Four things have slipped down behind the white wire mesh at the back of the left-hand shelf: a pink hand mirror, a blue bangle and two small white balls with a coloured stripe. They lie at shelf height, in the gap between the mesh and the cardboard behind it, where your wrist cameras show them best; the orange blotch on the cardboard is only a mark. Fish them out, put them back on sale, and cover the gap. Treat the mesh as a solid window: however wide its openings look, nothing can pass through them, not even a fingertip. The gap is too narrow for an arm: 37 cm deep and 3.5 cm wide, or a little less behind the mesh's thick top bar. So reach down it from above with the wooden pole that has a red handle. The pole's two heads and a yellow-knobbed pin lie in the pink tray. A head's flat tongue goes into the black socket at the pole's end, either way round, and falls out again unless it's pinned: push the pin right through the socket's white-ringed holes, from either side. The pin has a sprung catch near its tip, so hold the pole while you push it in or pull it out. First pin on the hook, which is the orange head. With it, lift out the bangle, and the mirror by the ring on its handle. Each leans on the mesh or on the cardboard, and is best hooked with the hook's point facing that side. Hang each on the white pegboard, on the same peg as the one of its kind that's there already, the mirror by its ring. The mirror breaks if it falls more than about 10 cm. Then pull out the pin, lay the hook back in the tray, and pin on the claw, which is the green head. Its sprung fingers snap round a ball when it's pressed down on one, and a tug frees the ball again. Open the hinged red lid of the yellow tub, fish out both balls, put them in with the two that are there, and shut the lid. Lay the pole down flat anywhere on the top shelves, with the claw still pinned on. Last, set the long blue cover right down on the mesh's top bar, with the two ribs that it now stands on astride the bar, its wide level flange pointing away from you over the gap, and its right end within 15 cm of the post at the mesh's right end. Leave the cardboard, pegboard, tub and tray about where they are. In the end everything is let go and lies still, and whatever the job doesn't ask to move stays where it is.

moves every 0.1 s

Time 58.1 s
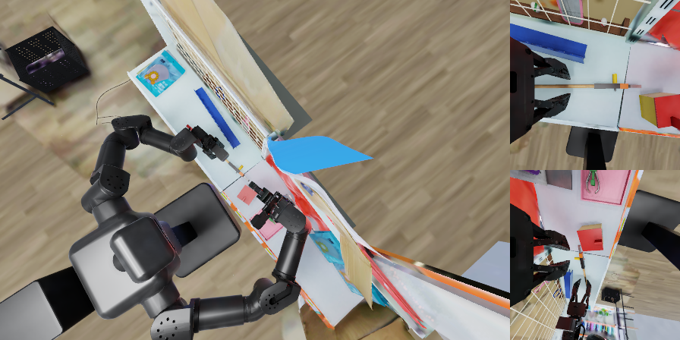C584 R498766261456579542437439549027e509693165 L452790305512599489431500427038e367722312

L487501510499499500500
L488500510
L487500510499500499500
L488501510
L487501511
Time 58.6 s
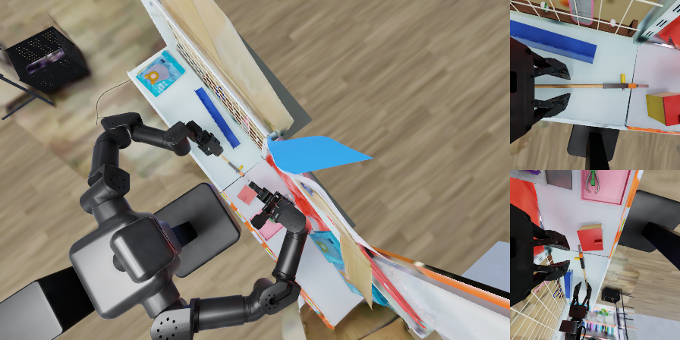C584 R498766261456579542437439549027e509693165 L446790310513598488431500427038e359719313

L488501510499499500500
L488501510
L487501511500500499500
L487501511
L486500511499500500500
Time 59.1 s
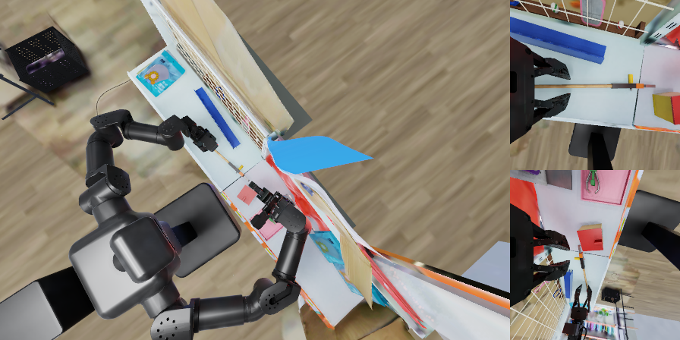C584 R498766261456579542437439549027e509693165 L441790315515598486431500427038e352715313

L487501510
Re501495501 L487501512500499499500
Re501494501 L487501510
L486501510499499500500
L487501510
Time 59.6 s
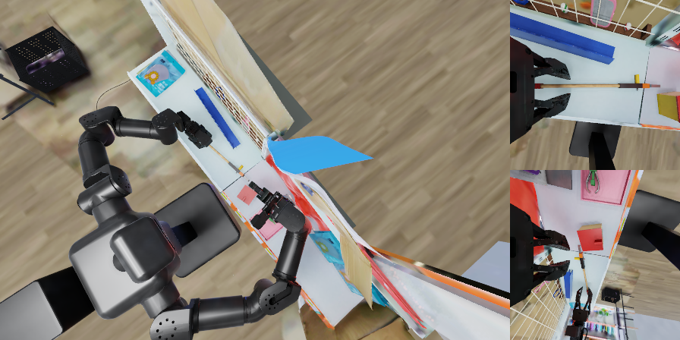C584 R498766261456579542437439549027e509692166 L436790320517597485432500427038e346710313

L487501512
L487501511499500500500
L486501510
L486501511
L486501510500500499500
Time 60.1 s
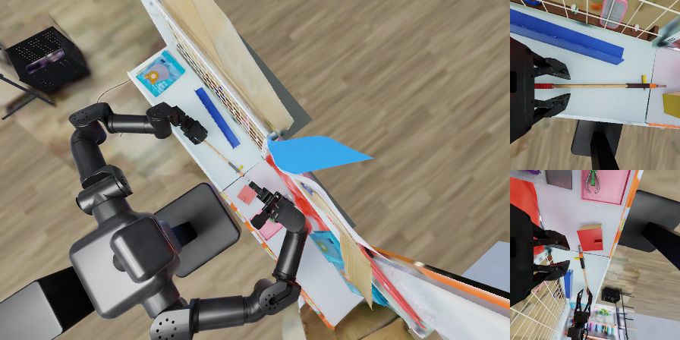C584 R498766261456579542437439549027e509692166 L430790325518597484432500427038e342705313

L487501511
L485502510
L491502505
L492502505499500500500
L492501506
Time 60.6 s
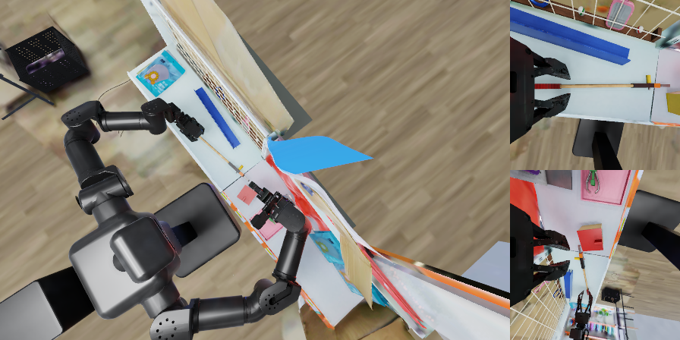C584 R498766261456579542437439549027e509692166 L426790329519597483431501427038e338701312

L490501508
L491501506
L492501505499499500500
L493501504
L494501504
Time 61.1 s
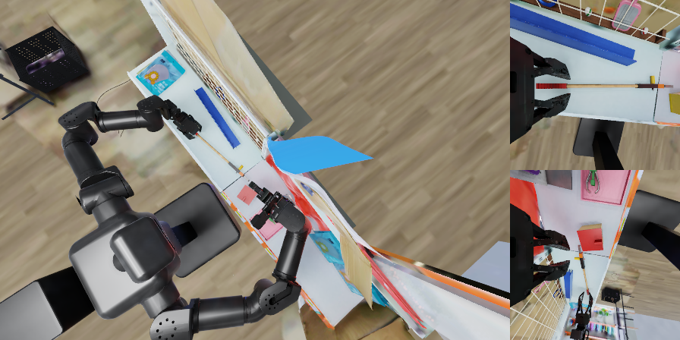C584 R498766261456579542437439549027e509692166 L423790332519596482432500427038e336701311

L494500504
L495500504499500500500
L495501503
L495501503
L495501503
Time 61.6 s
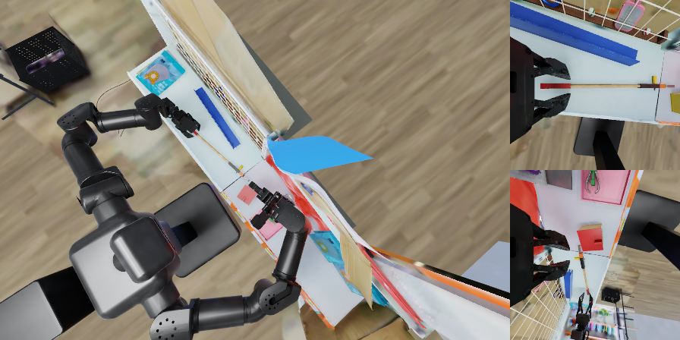C584 R498766261456579542437439549027e509692166 L421790334520596482432500427038e335702310

L495500503
L495500503500500499500
L495501503
L495501503
L495501503
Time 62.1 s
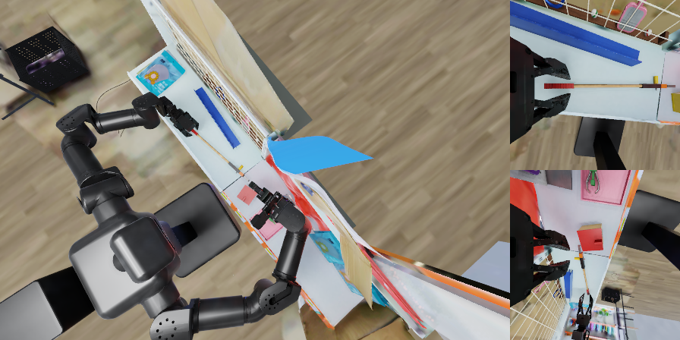C584 R498766261456579542437439549027e509692166 L419790335521596482432501427038e333703308

L495500503
L496501502
L498501501
hold
hold
hold
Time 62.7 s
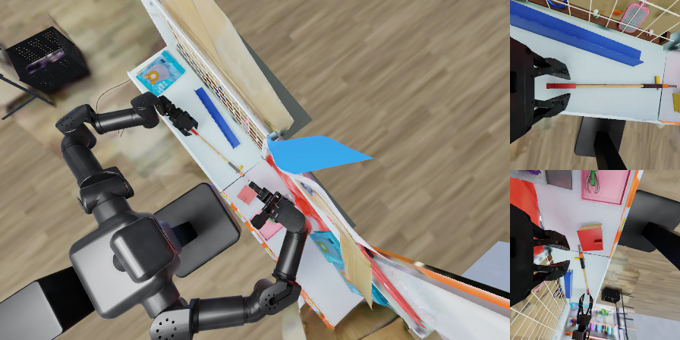C584 R498766261456579542437439549027e509692166 L418790336521596482432501427038e333703308

L500506501498500501489
L500512502496500503489
L501508503498500502491
L502505503
L502507501499501501500
